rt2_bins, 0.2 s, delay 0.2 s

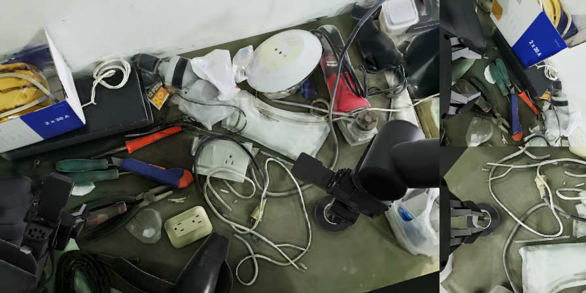R 284 -271 53, -1 0 -100, 69 -72 0, 25. L 430 269 115, 53 -16 -83, -54 -82 -19, 68. Camera 180 17 1199, 25 -7 -96, -26 -96 0

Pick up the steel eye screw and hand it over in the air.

0 128 128 128 128 128 128 195 142 136 124 142 141 110 157
